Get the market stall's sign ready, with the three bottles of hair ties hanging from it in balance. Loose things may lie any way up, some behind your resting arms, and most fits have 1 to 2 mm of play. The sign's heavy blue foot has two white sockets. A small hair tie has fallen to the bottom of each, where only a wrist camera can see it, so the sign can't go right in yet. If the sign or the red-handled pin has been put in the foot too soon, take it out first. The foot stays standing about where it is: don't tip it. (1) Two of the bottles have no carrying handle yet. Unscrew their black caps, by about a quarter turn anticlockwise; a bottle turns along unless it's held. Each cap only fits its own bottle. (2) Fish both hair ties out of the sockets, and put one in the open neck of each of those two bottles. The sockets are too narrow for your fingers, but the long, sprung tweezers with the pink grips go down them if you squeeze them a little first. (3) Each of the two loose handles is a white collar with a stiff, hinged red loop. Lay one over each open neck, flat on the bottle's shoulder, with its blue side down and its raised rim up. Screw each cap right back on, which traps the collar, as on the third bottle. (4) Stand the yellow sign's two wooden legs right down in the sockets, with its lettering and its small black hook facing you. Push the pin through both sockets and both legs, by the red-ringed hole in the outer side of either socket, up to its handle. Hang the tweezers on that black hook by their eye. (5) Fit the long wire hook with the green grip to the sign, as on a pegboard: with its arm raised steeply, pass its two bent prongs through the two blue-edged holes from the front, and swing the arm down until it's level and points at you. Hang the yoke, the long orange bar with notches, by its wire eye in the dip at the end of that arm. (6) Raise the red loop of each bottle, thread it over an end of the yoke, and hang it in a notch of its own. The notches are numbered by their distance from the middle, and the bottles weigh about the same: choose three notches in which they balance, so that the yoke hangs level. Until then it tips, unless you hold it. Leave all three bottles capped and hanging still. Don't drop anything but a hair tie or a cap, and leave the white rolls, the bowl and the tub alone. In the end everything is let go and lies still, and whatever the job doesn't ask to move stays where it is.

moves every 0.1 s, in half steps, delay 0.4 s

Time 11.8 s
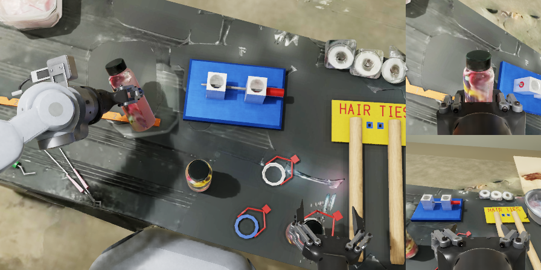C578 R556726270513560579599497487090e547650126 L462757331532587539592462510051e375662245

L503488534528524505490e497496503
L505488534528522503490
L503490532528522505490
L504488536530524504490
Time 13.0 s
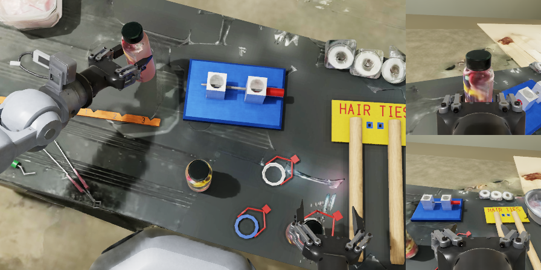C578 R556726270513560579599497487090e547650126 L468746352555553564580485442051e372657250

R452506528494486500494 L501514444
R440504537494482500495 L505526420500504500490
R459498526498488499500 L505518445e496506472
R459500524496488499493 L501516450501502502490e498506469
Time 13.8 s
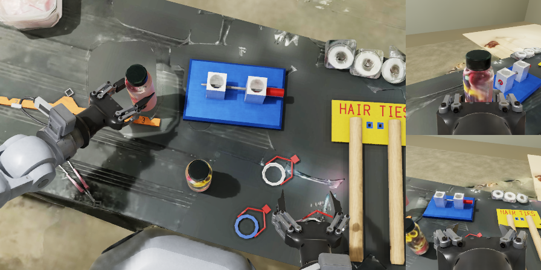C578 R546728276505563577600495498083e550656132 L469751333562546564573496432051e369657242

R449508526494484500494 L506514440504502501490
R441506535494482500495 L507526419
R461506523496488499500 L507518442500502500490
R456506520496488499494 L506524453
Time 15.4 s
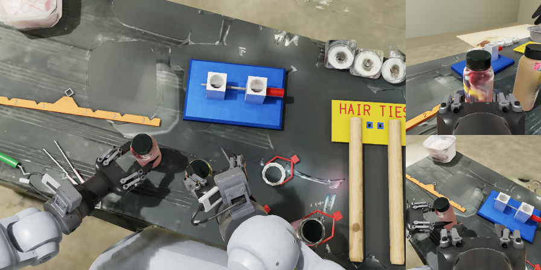C578 R499732293475577558590497543067e587669191 L471763302564542564571499429051e371662229

R470506504497490497500e500488560
R466504503498490499500
R466502503498490501500
R473506499496492499500e496488547
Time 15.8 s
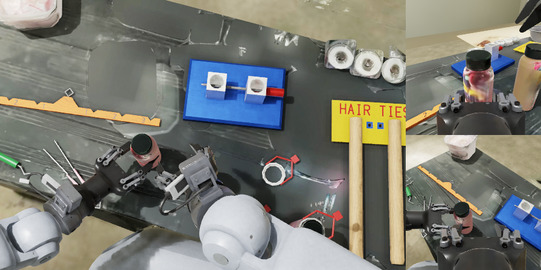C578 R485733294469580551584499554067e588668210 L471763302564543564571499430051e371662229

R480504501498494499500e500482552
R483500507
R486504502498496499500
R484504500e497482542
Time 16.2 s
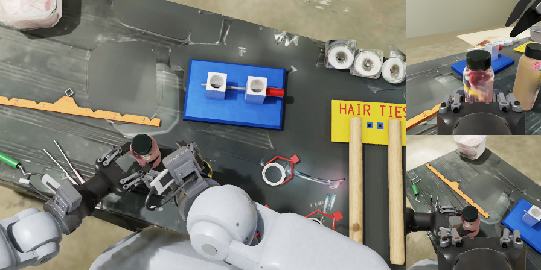C578 R479734294466581548581499559067e586667218 L471763302564543564571499429051e371662229

R484500502500496500500e501474549
R487500504499494498500
R492502500
R496500501e499494513
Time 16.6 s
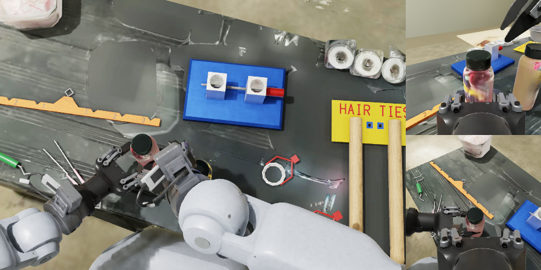C578 R475735294465582545579500561067e586665226 L471763302564543564571499429051e371662229

Re502494508
hold
hold
hold
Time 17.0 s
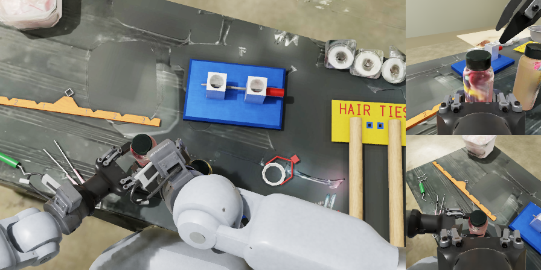C578 R473735295464583544578500563067e586662232 L471763302564543564571499429051e371662229

L500502500
L500506500502502499490
L501508502
L499510502
L503506503
L504508501
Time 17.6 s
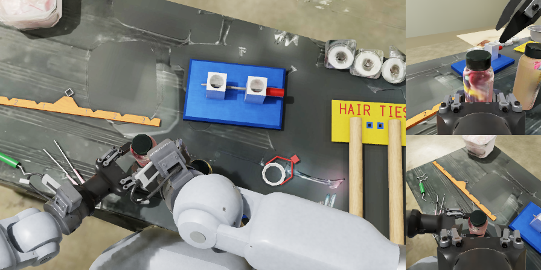C578 R473735295464583544578500563067e586661233 L471764302564543564571499429051e371662228

L500500500
L500500500
hold
hold
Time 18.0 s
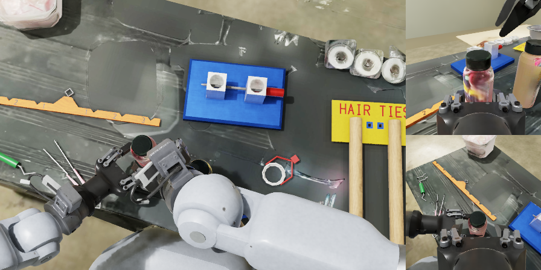C578 R473735295464583544578500563067e586661233 L471765302565542564570499429051e372663228

hold
R492520510500500500494
R484536519500500500494
R486540518500500500495e482490538
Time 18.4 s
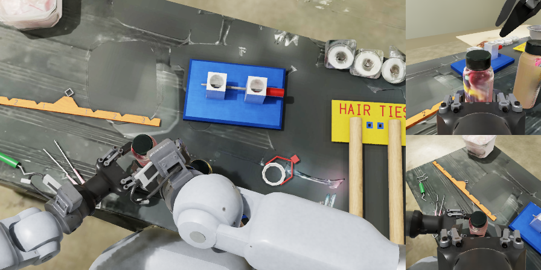C578 R473735295464583544578500563067e585661234 L471765302565542564570500429051e373663229

R494522510e493476543
R500516515501500498495
R494516514
R492518510e490486532
R494516508e493478535
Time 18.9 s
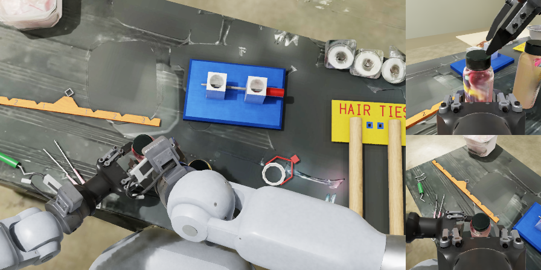C578 R470740297464582543577501563061e583661238 L472765302565542564570499429051e373663229

R499512513
R498512509
R496512507
R494512508e492486525
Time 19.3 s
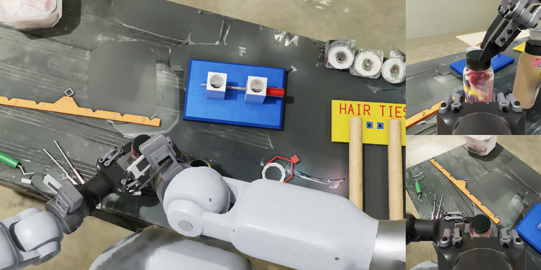C578 R469744299464582544578501563057e581659243 L472765302565542564570499429051e373663229

R497508505500500500460e496484522
R502500508502500499460
R502500501500500500460
R499500498501500502461
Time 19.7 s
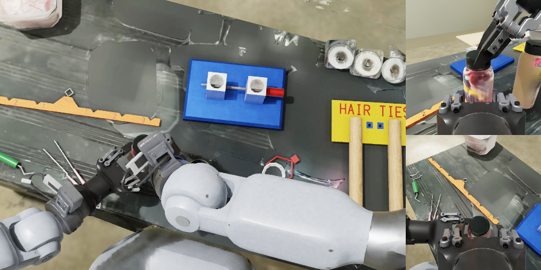C578 R468746301464583544578500563057e579658246 L472765302565542564570499429051e373663229

R500500500501500502461
R500500500500500500461
hold
hold
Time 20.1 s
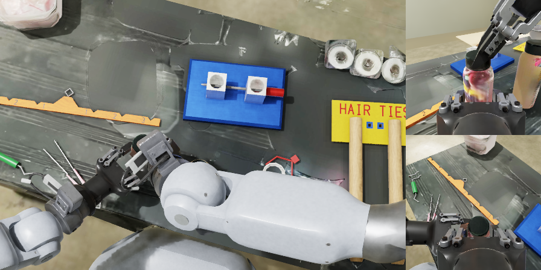C578 R468747302465582544578499563041e579656248 L472765302565542564570499429051e373663229

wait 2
R499500498500484500490
R499500498500468500490
R499498498500464500490
R501498498500464500490
R499498498500462500490e502440545
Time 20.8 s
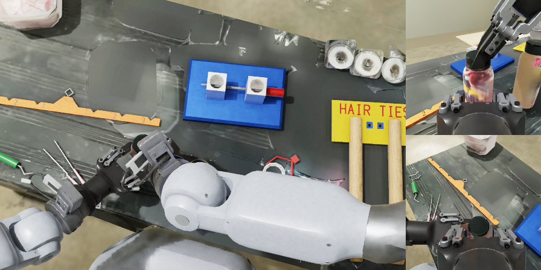C578 R468747302463582544576500565041e579655249 L471765302565542564570499429051e373663229

R499498498500462500490e496440547
R500498500499462498490
R500498500500464500490
R500498500500464500490
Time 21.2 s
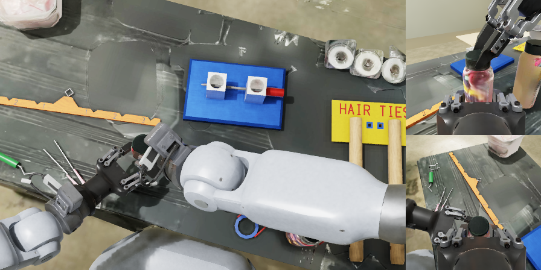C578 R468747301453582533557500582041e581646255 L472765302565542564570500429052e373663229

R500498500500462500490
R498498501502462499490
R498500501502464499490
R500500500500464500490e480492516
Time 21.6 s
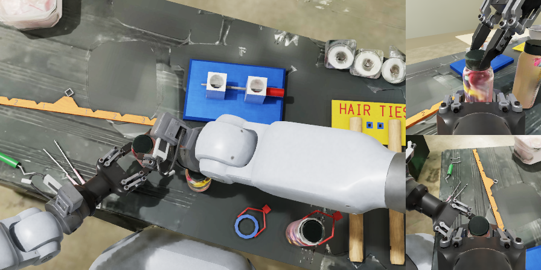C578 R468747301446582518533500594041e580636263 L472765302565542563570499429052e373663229

R500498500500462500490e478498512
R498498501500464500490
R498500501500464500490
R498500501500464500490
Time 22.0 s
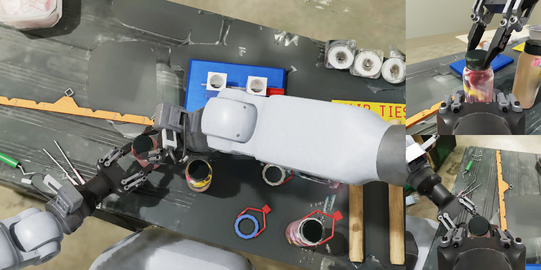C578 R467747300444583504506500600041e575630269 L472765302565542563570499429052e373663229

R500500500500464500490e468510511
R500498500500462500490e467518507
R498500501499464502490
R498502501500464500490
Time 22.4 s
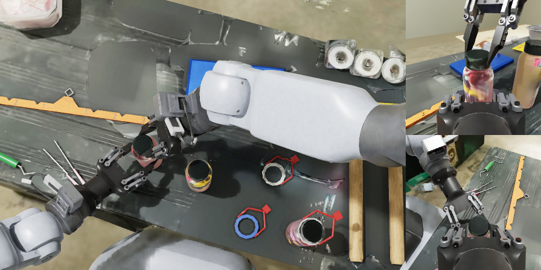C578 R468747300445583488479500598041e569629272 L472765302565542563570499429052e373663229

R500502500500464500490
R500492500500480500490e483518498
R501484502e511518489
R498466499
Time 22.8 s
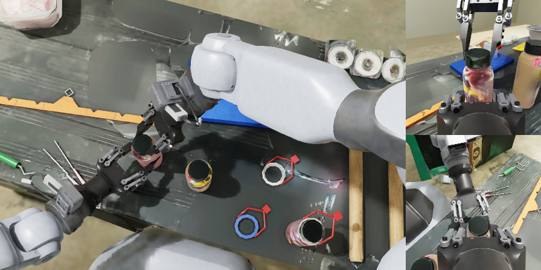C578 R468746299450582473453500588041e562631275 L472765302565542564570499429052e373663229

R498452499
R499464498
R500486500e509504495
Re505512495
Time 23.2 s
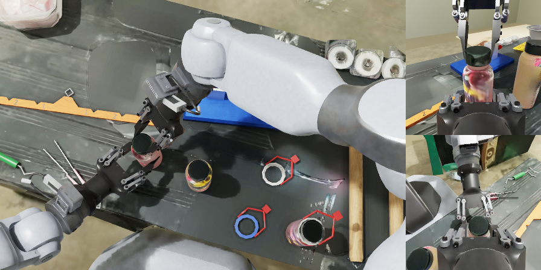C578 R468744299454582468443500582041e558632276 L472765302565542564570499429052e373663229

hold
hold
hold
hold
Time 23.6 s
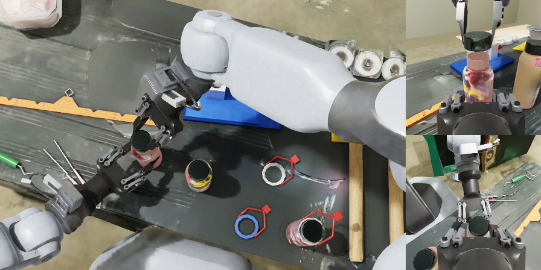C578 R468739300454583468442500582041e561630275 L472765302565542564570499429052e373663229

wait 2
R524488510500508500490
R548476524500516500490
R564470536500522500490
R537478523500514500490e544500480
R541494512502514499490e548512470
R549504505501522502490
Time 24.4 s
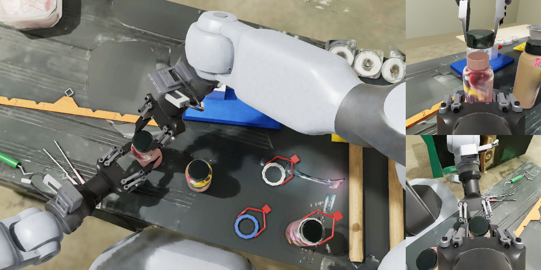C578 R471738300452582469446500584041e564630274 L472765302565542564570500429052e373663229

R570510506501526502490
R562520498501524502490 L500500500500500500504
R557530488498524501490
R556536485498524501490 Le503504489
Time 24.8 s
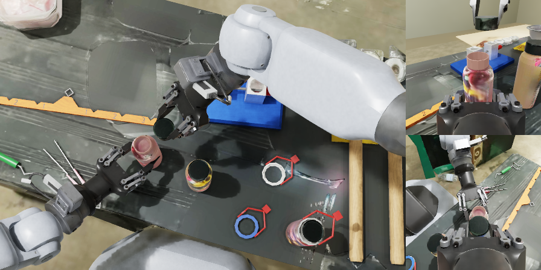C578 R481735305449583476457500590041e575630269 L472765302565542564570500429052e373663229

R539524489500516500490 Le503504487
R535530484500514500490 L502500499499500498514
R538538481501516502490 L502500499499500498509
R555550474498520501490e535528445 L502500499500500500506
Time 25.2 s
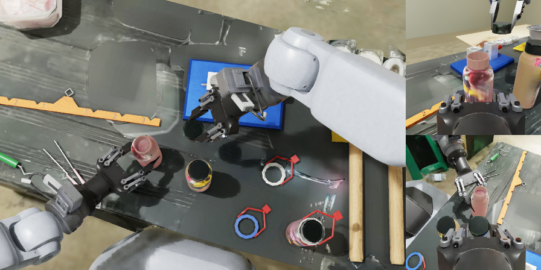C578 R495740305445583486475500597041e587631260 L471765302565542564570500429052e373663228

R535532482498514501490e520522461
R522534482498512501490 L502498499502500499515
R521544480501514502490 L502498499502500499515
R534560466500516500490 L502500499500498500510
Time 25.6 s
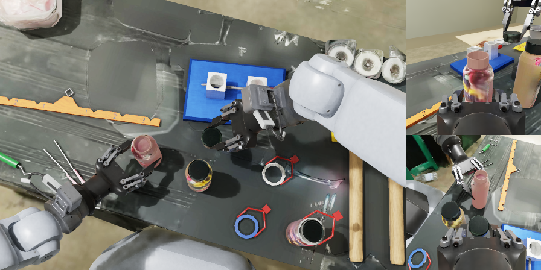C578 R502745304444582492485499599041e593633254 L471765302565542563570499429061e373664227

R526542474500510500490
R521542478500508500490 L492490488
R521552480500510500490 L479480477
R529564469498510499490 L473480470
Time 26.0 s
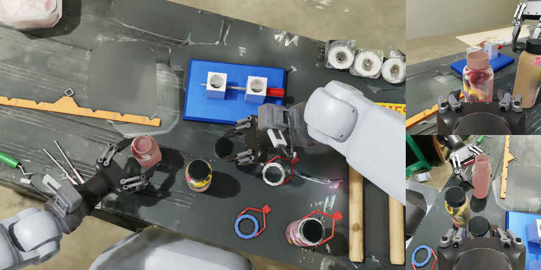C578 R510755299443582499497499600041e597638245 L471765302565542564570500429074e373663227

R521546478499508498490 L484484480
R514540490e493526483 L489484482499500498507e488488480
R507540496e487530489 L488484485499500498507e488488478
R503538497 L486488485499500498505
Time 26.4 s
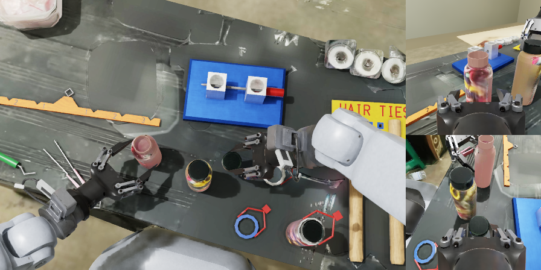C578 R513763295443582503503499600041e598641241 L469764300564542564571500429075e371662226

R502528499500502500490 L491488490
R504522501 L493490491
R502518501 L496492493
R502518501 L496492495
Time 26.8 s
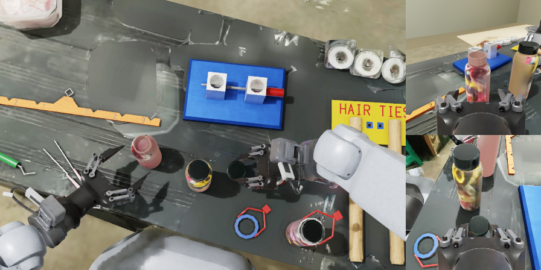C578 R517773291444582504507500600041e596647238 L464762296564542564571499429081e368658223

R501516502500502500490 L496492495
R502516501 L496492495
R502516499 L495492495e498496484
R501510502 L497494497e500498484
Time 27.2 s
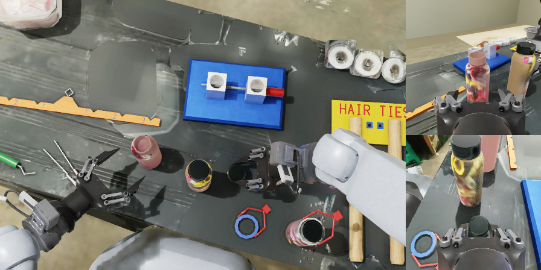C578 R517777291444582504507500600041e594650238 L463760294565542564571499429082e366656222

R501506502 L501496498
L506496498
L506496498
L504498499
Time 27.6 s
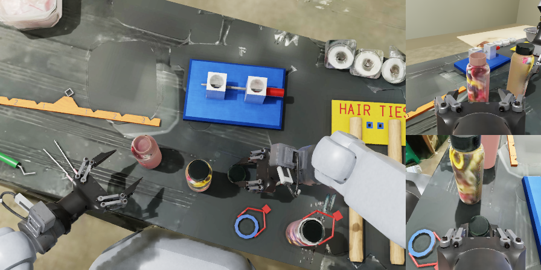C578 R517780290444583505508500600041e593651238 L461759293564542564571499429082e365655221

L504498501
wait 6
R500500500500500500517
R500500500500500500517
R500498500500500500514
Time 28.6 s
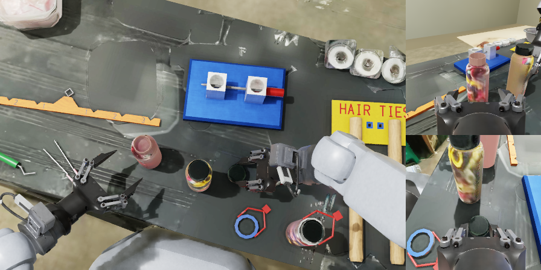C578 R517781291444583505508500600041e592652238 L461759293565542564571499429082e365655220

hold
R514472498500502500500 L506498486500502500500
R528444494501504502500 L513498473500504500500
R534430497501506502500 L515500465500504500500
R515456500 L510502475e503502481
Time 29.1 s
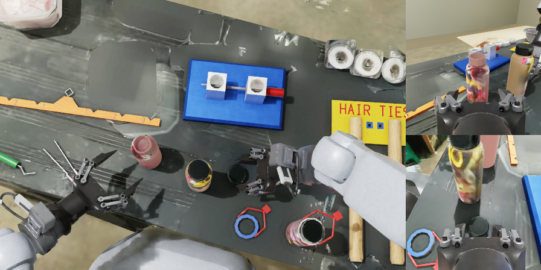C578 R517781291444583505508500600056e593651237 L462759293565542564571499429082e365655220

R487452497502510501500 L512502474498504501500e502502479
R477438492501520504500 L513500472
R472428489502522506500 L514498469500504500500
R466430491504524505505e530486444 L520498467500504500500
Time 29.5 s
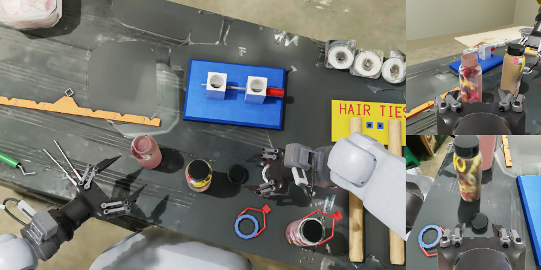C578 R523772290444582507512500599056e600645233 L464759289566541563569500427082e365655219

R458430485502526506505e525492441 L525498470500506500500
R460438484502522506500 L527500472
R461436488502522506500 L530500479498504501500
R461434486501526504500 L537498484498506501500
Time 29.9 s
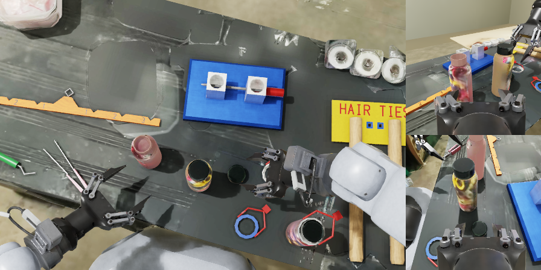C578 R520761289444582516526499597057e606641226 L467758284568541561567500425082e366656216

R463442485501522504500 L535496490
R462448483502520506500 L535496499500504500500
R472458489501520504500 L533498499500504500500
R472464487501516504500 L530496504
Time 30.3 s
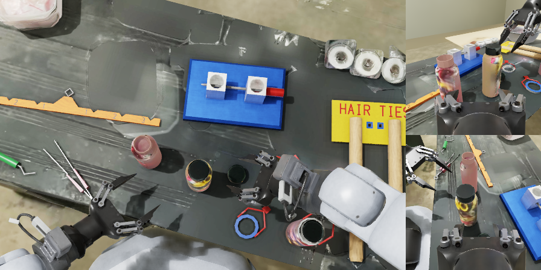C578 R514750287447580527544499590060e610639217 L473758279570542558564500423082e367657215

R477470492502514501500 L523498502500504500500
R481480491501514502500 L521498500
R479488491501512504500 L519498503e509508495
R481492493501510502500 L521498500500502500500
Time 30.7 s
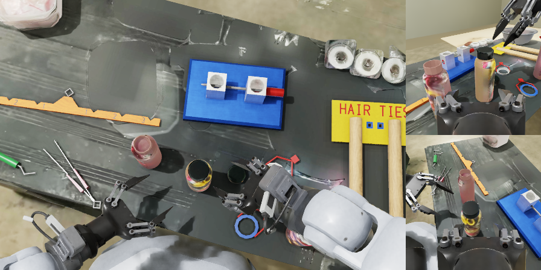C578 R509742285450579535556499583060e611639211 L479758279571542556562500421082e369659215

R481492493501510502500 L515498502
R484490496501510502500 L513500503500502500500
R484492494501510502500 L516498504
R484492496501508502500 L513498503500504500500
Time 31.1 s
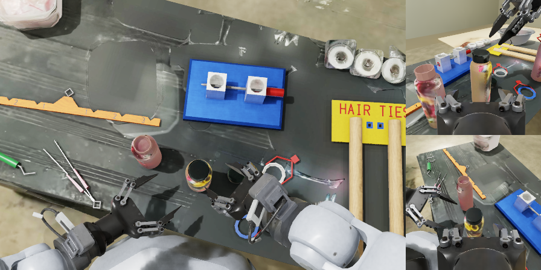C578 R505738283453578542566499576060e610642208 L484757279572542554560500420082e371661215

R488494495e500498508 L508500498
R496496499e503494510
R499496502
R498496501
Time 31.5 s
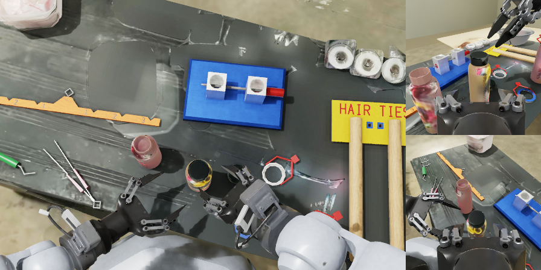C578 R503737282456577545571499570060e609644207 L486757280573543554559500419082e372662215

R498496501
R498496501
R498496501
R499496502
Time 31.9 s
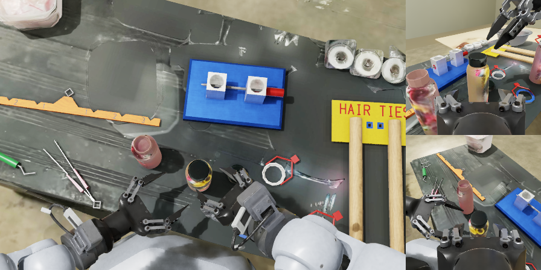C578 R502737282456577546572500569060e609644208 L487757280573542553559500419082e372662216

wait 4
R492514508 L523512516500498500493
R486526516 L543522528500498500493
R486532516 L548520532501500498495
R494524508 L526514520
R495520505500500500496 L519514516501500502492
R494518508 L522514513498500501492
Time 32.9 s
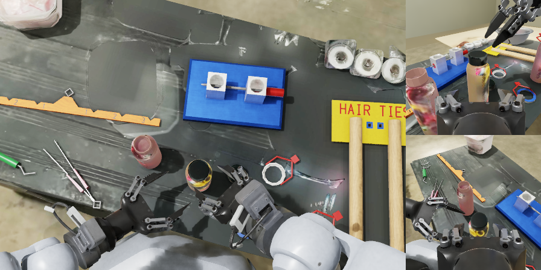C578 R500738283455577546572500570060e608645209 L489759281573543553559500419078e374664216

R493520506e493506521 L527510513500500500495
R495516505e495502520 L518512514
R500512506 L515510510
R500510506 L513508509
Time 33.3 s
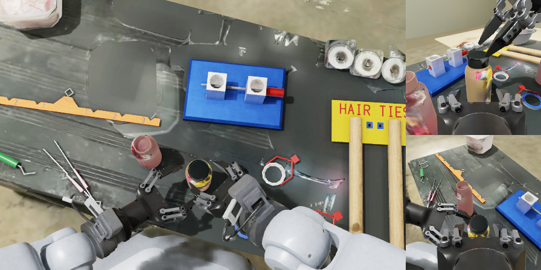C578 R498741286455577546572500570059e606648212 L495762285573542553559500419071e380669218

R497510505 L512506507
R497512505 L514506506
R499512504 L512506507
R501510502 L509504504
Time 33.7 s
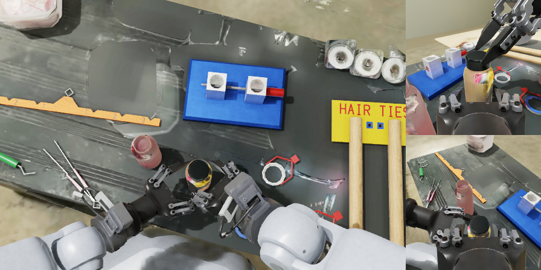C578 R497744287455577546571500570057e604649215 L499764288573542553559500419068e383672219

R499506498498500499460 L504502501500500500460
R499504498498500499460e500496508 L504502499500500500460
R500502500500500500460 L504500499500500500460
R500502500502500499460 L502500499500500500460
